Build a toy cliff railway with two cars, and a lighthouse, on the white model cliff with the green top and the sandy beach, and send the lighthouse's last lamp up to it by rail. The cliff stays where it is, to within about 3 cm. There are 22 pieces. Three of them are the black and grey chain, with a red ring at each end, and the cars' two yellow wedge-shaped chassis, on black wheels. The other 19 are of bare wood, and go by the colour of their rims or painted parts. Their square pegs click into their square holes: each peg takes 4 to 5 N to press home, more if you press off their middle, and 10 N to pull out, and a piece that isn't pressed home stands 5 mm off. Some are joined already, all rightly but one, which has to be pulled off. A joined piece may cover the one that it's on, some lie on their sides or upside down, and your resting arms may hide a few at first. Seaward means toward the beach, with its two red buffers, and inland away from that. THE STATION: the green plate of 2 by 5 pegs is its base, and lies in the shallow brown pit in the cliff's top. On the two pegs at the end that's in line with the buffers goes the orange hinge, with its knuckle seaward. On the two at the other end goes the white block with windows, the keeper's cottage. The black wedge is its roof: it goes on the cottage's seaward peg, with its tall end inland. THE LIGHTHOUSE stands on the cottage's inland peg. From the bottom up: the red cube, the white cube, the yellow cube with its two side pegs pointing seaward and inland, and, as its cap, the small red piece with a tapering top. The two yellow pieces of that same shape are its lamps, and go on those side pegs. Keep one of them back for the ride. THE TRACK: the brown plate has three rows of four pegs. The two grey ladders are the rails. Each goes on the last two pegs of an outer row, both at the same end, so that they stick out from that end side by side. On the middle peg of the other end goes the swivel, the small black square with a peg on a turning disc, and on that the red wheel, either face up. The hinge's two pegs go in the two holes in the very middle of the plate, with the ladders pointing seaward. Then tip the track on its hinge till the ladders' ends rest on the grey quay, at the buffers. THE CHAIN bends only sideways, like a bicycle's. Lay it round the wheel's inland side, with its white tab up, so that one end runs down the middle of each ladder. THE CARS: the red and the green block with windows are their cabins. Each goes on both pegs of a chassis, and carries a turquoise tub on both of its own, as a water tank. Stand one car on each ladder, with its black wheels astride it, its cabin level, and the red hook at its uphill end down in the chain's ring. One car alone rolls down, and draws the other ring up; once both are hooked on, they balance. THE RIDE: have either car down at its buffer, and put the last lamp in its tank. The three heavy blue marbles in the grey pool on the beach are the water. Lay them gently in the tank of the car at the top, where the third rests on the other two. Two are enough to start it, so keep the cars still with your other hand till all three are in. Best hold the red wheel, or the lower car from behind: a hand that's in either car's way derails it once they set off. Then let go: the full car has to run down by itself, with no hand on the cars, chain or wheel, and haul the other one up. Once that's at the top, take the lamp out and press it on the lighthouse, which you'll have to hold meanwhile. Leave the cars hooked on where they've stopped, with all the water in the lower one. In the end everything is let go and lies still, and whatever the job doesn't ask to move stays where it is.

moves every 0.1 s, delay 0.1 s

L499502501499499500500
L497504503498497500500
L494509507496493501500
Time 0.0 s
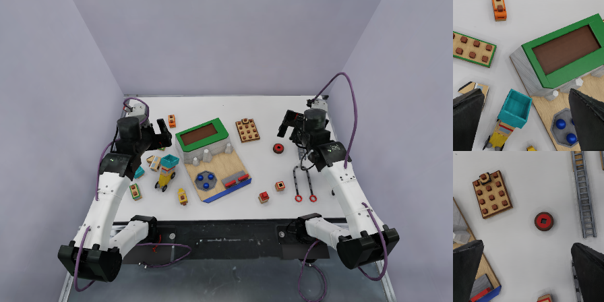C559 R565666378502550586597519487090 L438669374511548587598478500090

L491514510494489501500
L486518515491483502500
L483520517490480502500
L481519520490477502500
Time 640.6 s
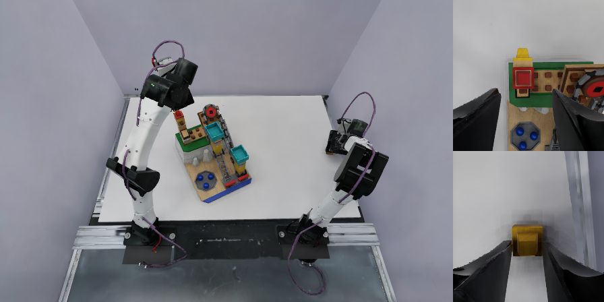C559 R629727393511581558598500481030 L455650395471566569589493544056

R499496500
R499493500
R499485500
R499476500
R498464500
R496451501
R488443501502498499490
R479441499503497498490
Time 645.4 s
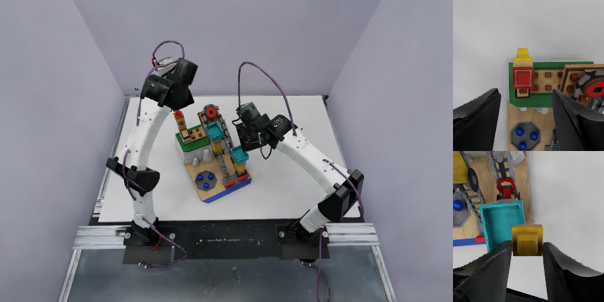C559 R521679368481583553594499535030 L455650395471566569589493544056

R482493507504494502490
R485492507504495502490
R488492506503496501490
R487493505503496501490
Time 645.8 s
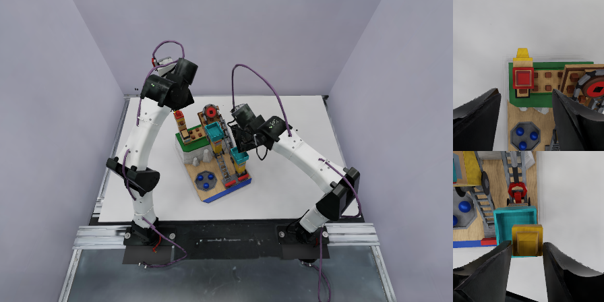C559 R517680369478582553592499539030 L455650395471566569589493544056

R487493505502495501490
R486493505503495501490
R487492505503495502490
R490491505503496502490
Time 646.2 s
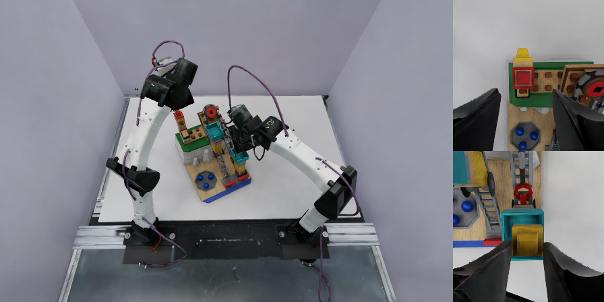C559 R515681368477582552591499541030 L455650395471566569589493544056

R492491505502497502490
R494491506502498502490
R494491505502498501490
R495491505502498501490
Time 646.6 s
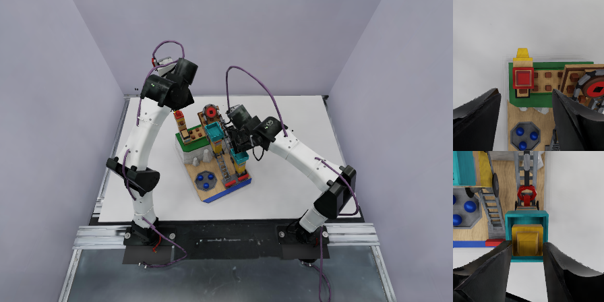C559 R514681368476582552590499543030 L455650395471566569589493544056

R495491505502498501490
R496491505502498501490
R496491505502498501490
R496491505502498501490
R496491505502498501490
R496492505502499501490
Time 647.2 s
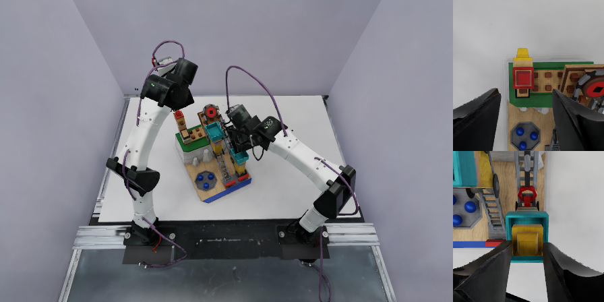C559 R514680369476582552590499543030 L455650395471566569589493544056

R497493504
R499497502
hold
hold
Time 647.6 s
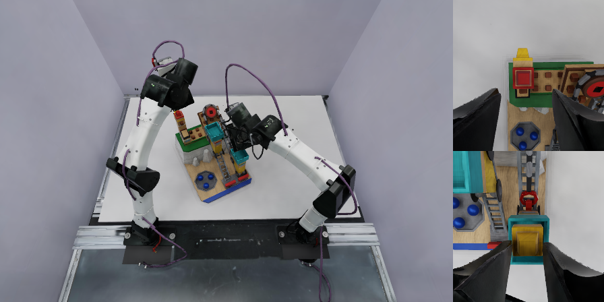C559 R513679370475581553590499544030 L455650395471566569589493544056

hold
hold
hold
hold
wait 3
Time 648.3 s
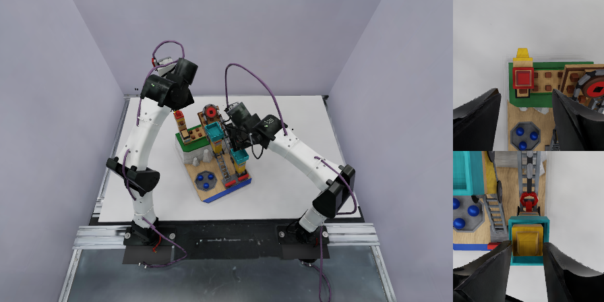C559 R513678370475581553590499544030 L455650395471566569589493544056

hold
R501502498
R502503497
R504508494
R506512492501500500490
R507518490
R507518490
R503509493503500502490
R501507497503500502490
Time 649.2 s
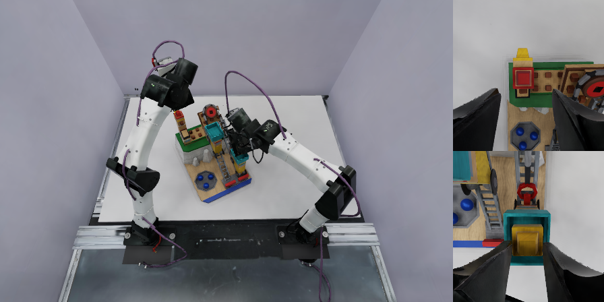C559 R515684368476582552590498544030 L455650395471566569589493544056

R501507498503501502490
R502509498503501501490
R503507497
R502506497
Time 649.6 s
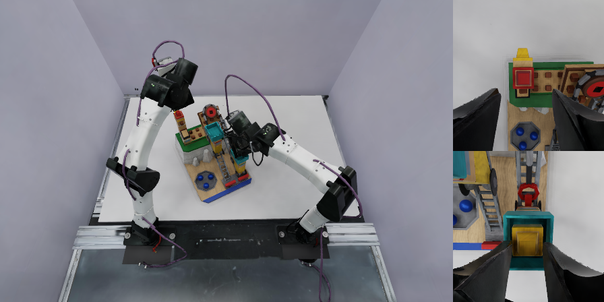C559 R514687367475582552589498545030 L455650395471566569589493544056

R503505498503501502490
R504506498
R504505498
R503504498
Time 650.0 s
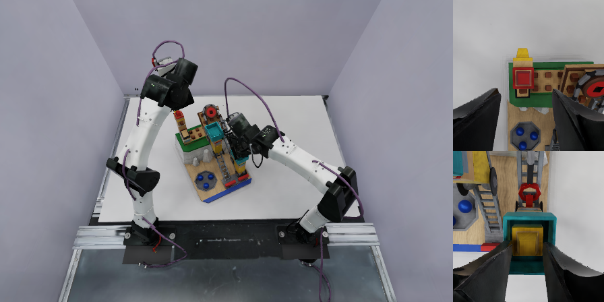C559 R514689367475581553589499545030 L455650395471566569589493544056

R504502498
R504502497
R504501497
R504501497
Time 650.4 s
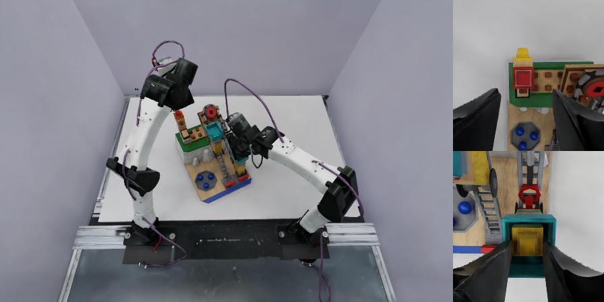C559 R514689368474581553589499545030 L455650395471566569589493544056

R505501497
R505501497
R505501497
R505501497
R505501497
R504500497
R502499499
hold
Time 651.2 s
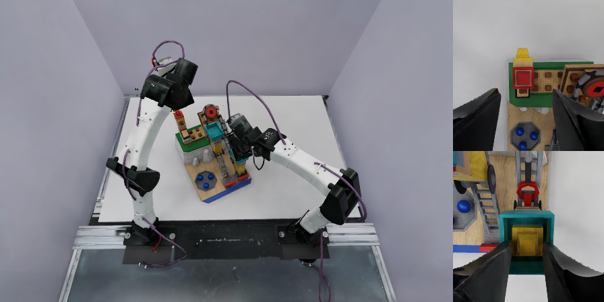C559 R515689367474580554589499545030 L455650395471566569589493544056

hold
hold
hold
hold
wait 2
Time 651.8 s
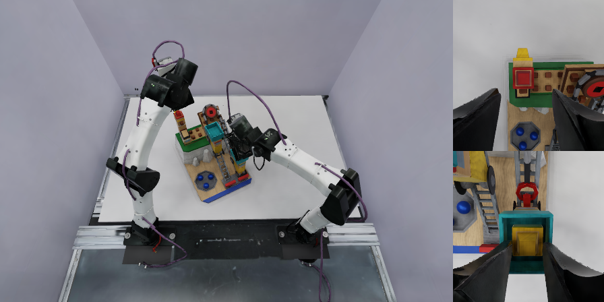C559 R515689367474580555590499544030 L455650395471566569589493544056

hold
hold
R500501500499500500508
hold
hold
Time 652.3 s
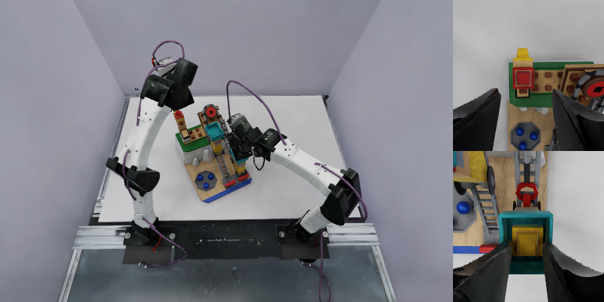C559 R515689367474580555590499544030 L455650395471566569589493544056

hold
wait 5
R500501500499500500514
hold
hold
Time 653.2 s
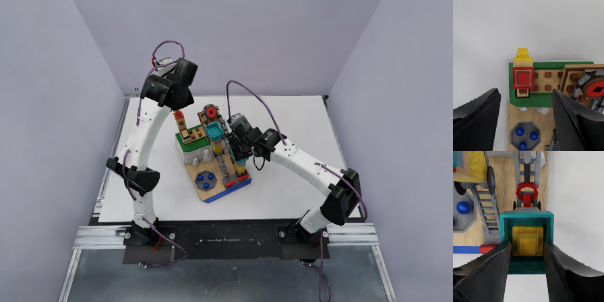C559 R515689367474580555590499544033 L455650395471566569589493544056

R500501500499500500496
hold
hold
hold
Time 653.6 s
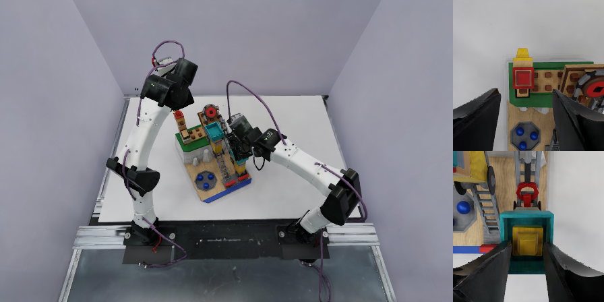C559 R515689367474580555590499544031 L455650395471566569589493544056

hold
hold
hold
hold
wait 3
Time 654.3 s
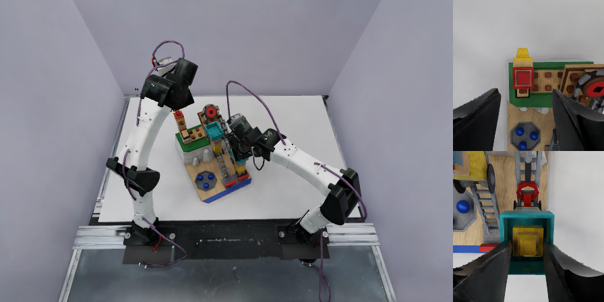C559 R515690367474580554590499544031 L455650395471566569589493544056

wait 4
R500496500
R500493500
R500484499
R501475498
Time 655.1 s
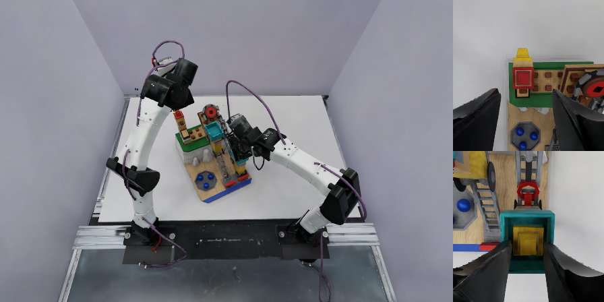C559 R515690366474581553590499545031 L455650395471566569589493544056

R502468497502500500500
R504465494
R506471488504500501500
R507477484506500501500
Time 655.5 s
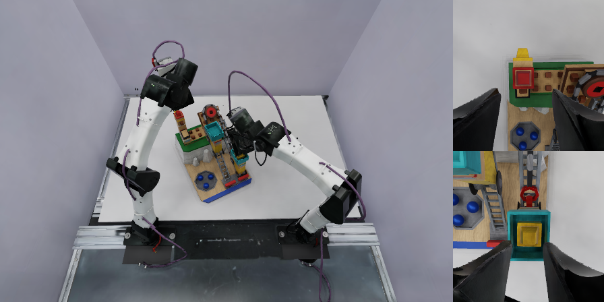C559 R514679367473579555590500544031 L455650395471566569589493544056

R508486477510500503515
R511487473515501505515
R513491470519502507511
R510489474522503510500
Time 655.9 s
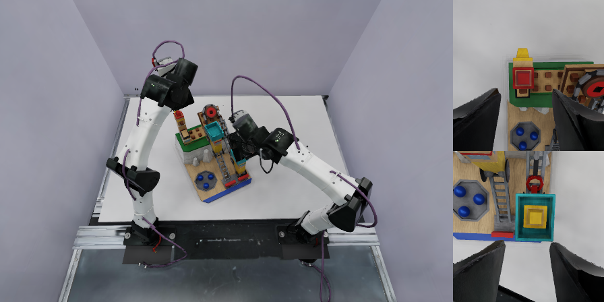C559 R516676359470575559589500546045 L455650395471566569589493544056

R507489477525503512500
R506489478526504513500
R506491479527505513500
R506490480527506514500
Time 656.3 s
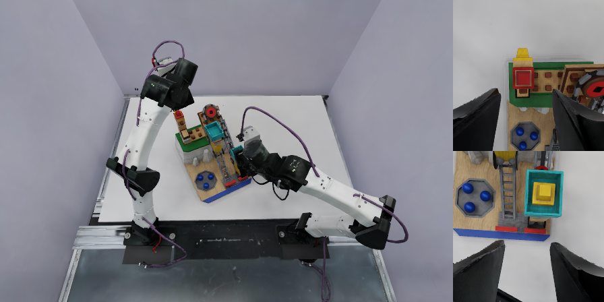C559 R518675347462560570587498549045 L455650395471566569589493544056

R507498489524507514500
R508506497521508513500
R508518510517508511500
R506527517514507509500
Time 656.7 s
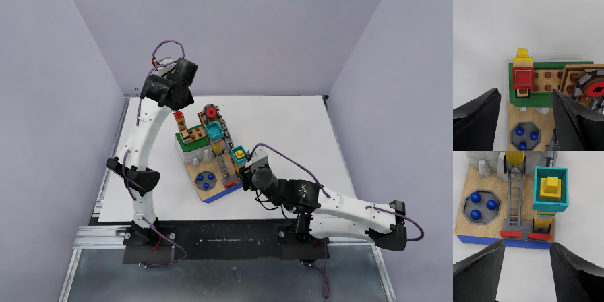C559 R519678341456541580587498549045 L455650395471566569589493544056

R503532521511505507500
R502534522510504506500
R501519519509503506500
R499519516508501506500
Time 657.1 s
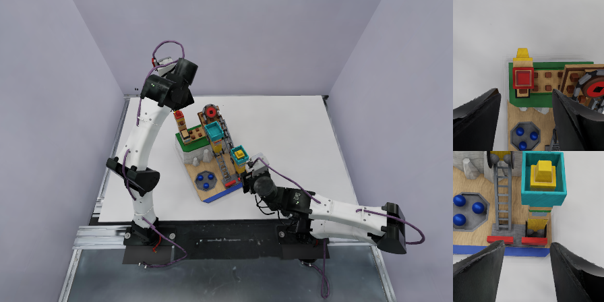C559 R521691345459535584589497545045 L455650395471566569589493544056

R497519515508500506500
R499519512507500504500
R500521511506499503500
R499514510506499504500
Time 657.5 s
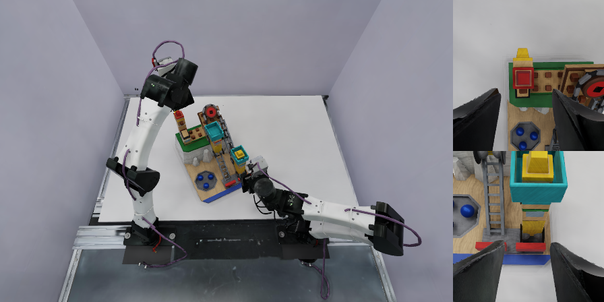C559 R521698348459531586590497544045 L455650395471566569589493544056

R501513510506499504500
R502512508505500503500
R502509506505499503500
R502507506505500503500
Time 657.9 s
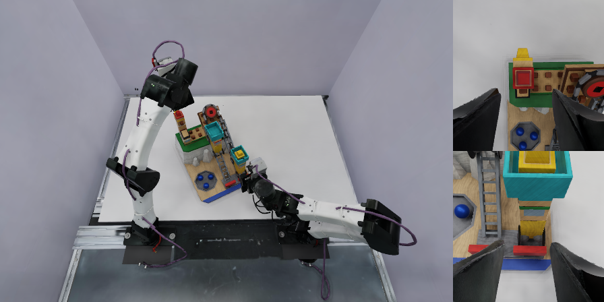C559 R521703351458529586590498544045 L455650395471566569589493544056

R503508505504500502500
R503509505504500501500
R504508504504500501500
R505507504504500501500
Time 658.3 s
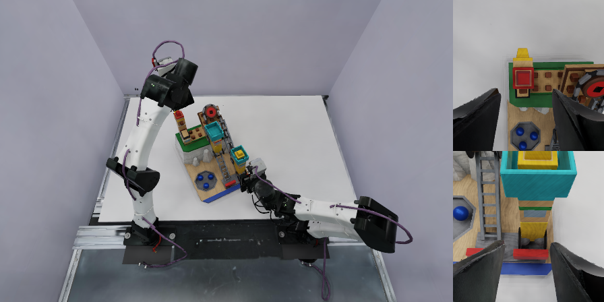C559 R520705352457526586590499545045 L455650395471566569589493544056

R506507503504500501500
R505504502503500501500
R505503501
R505502501
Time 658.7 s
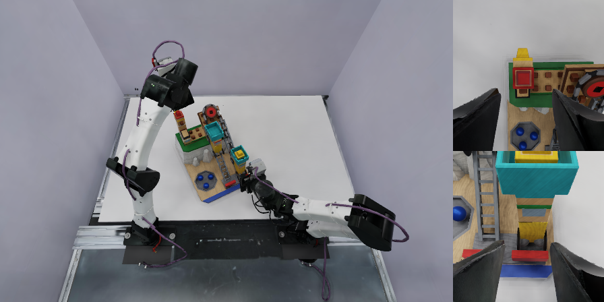C559 R520707353457525587589500545045 L455650395471566569589493544056

R506502501
R506503501
R507503501
R507503500
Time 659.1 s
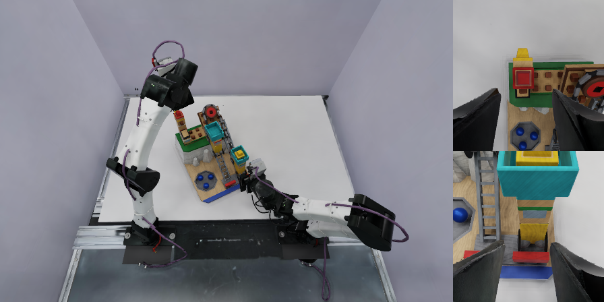C559 R520707353456525587589500545045 L455650395471566569589493544056

R507503500
R507503500
R507503500
R507504500
R506503500
R503499501
R501497501
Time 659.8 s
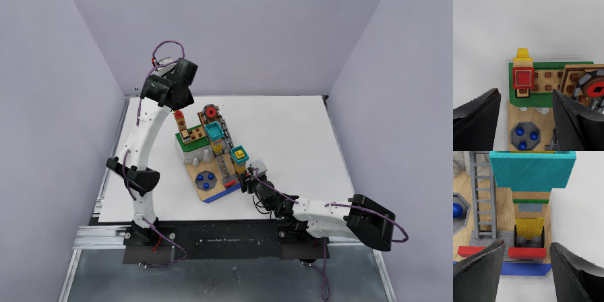C559 R521708353457525587589499545045 L455650395471566569589493544056

R502497501
R502498501
R502498501
R502498500
R502498500
R502498500
R501498500
R502498500
R502498500
R502499500
hold
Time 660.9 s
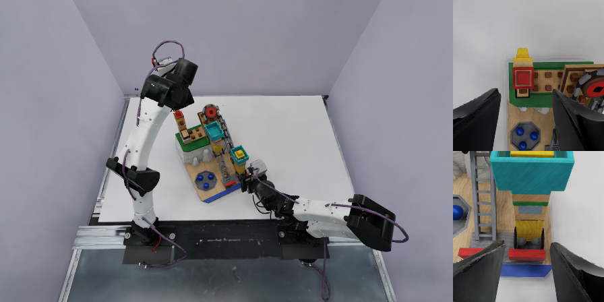C559 R521708353457524587589499545045 L455650395471566569589493544056

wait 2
R500500502
R499500504
R496501510
R494504514
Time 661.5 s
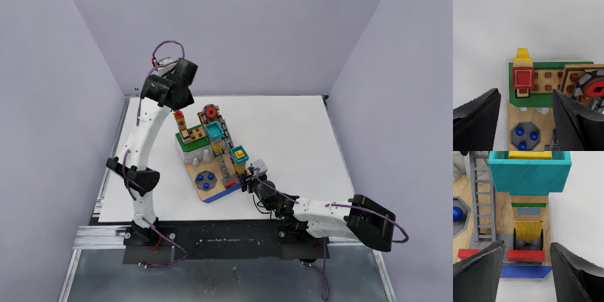C559 R521707353457523587590499544045 L455650395471566569589493544056

R491504517
R487499517
R486492513503498503500
R484487513504498505500
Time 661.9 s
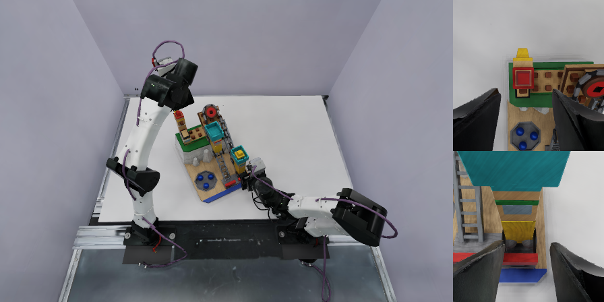C559 R522712357459527587590496543045 L455650395471566569589493544056

R483484513504498505500
R484485514503499505500
R484486514503499504500
R485487514503499504500
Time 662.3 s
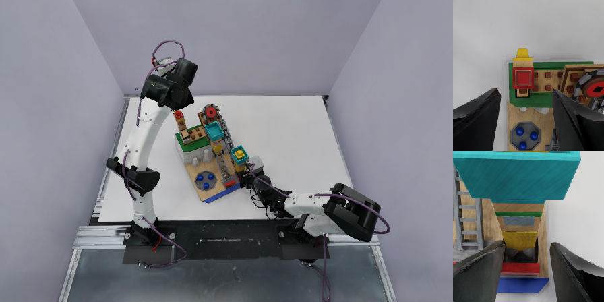C559 R520713359458526587590497544045 L455650395471566569589493544056

R487488513503499504500
R487488511502499504500
R488487510502499504500
R488486509502499503500
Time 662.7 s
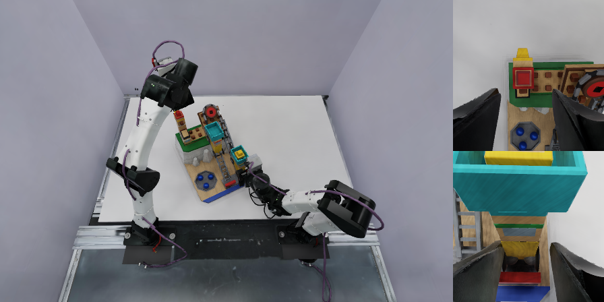C559 R519713361458526587590497544045 L455650395471566569589493544056

R489488507502499503500
R490489506502499503500
R491490505502499502500
R491490505502499502500
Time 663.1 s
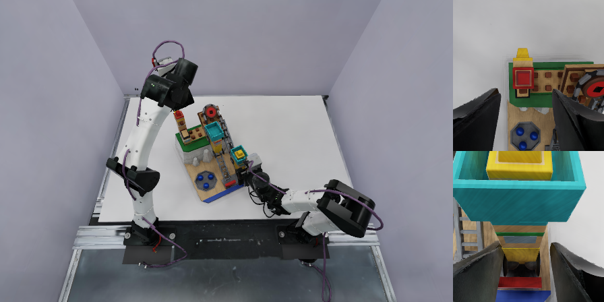C559 R519713362458525587590498544045 L455650395471566569589493544056

R492490505502500502500
R492490505502500503500
R491490505502499503500
R491490505502499503500
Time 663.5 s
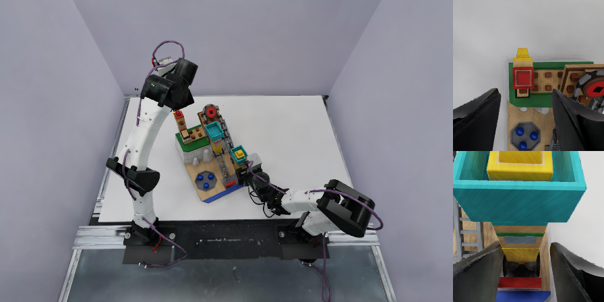C559 R519713362458525587590497544045 L455650395471566569589493544056

R491491505
R492492505
R492492505
R493492504
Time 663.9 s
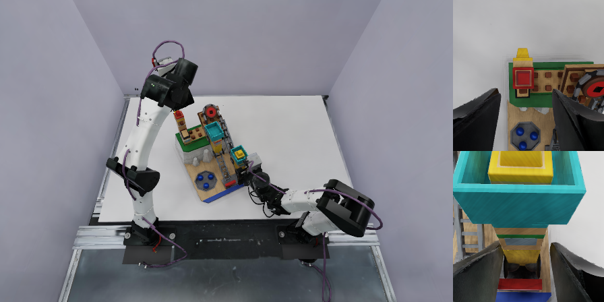C559 R518712362458524587590498544045 L455650395471566569589493544056

R493491504
R493491504
R493492504
R493491504
R493491504
R493492504
R493492504
R493492504
R493492504
R493492504
R493492504
R494493504
R496495502
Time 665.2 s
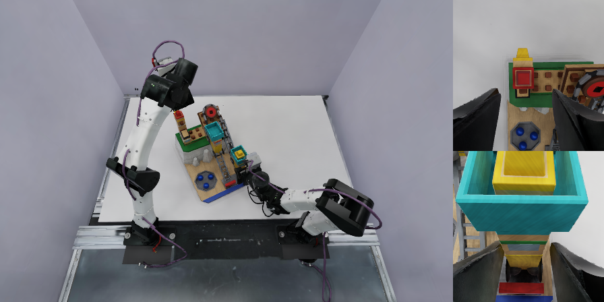C559 R517711363457523587590498544045 L455650395471566569589493544056

R498498501
R499498501
R499498501
R497497502
R496495502501499501500
R496495502
R497497502
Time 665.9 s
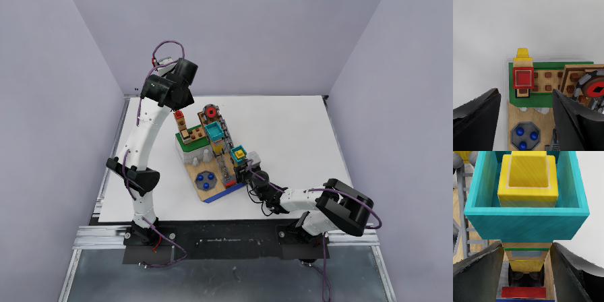C559 R517710363457522587589499545045 L455650395471566569589493544056

R499498501
R499499501
hold
hold
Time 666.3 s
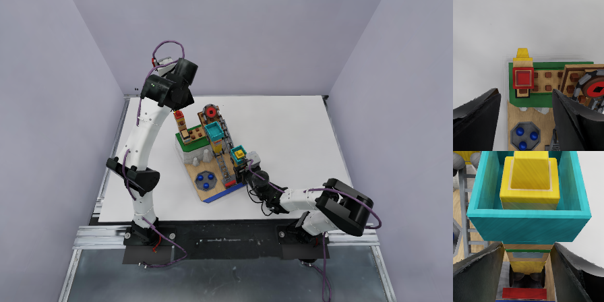C559 R516710363456522587589499545045 L455650395471566569589493544056

hold
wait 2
R500500500
R500500500500500500472
R500500500500500500472
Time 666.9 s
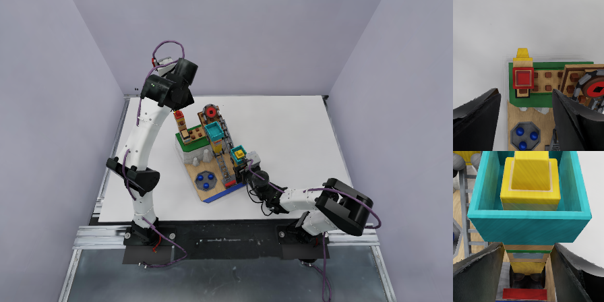C559 R516710364456522587589499545042 L455650395471566569589493544056

R500500500500500500480
R500500500500500500487
R500500500500500500487
R500500500500500500487
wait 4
L500499498500500500495
L500498496500501499495
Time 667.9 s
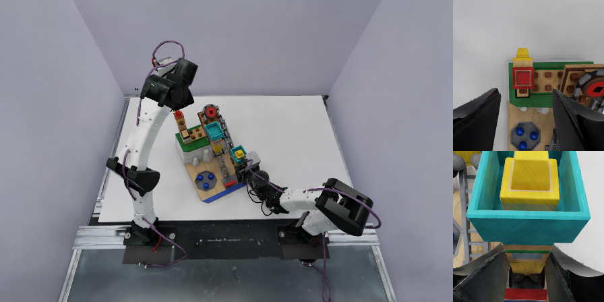C559 R516710364456522587589499545031 L455650395471566569589493544056

L499496488501502499500
L498493481501503498500
L497487468503505496500
L498476460507507492500
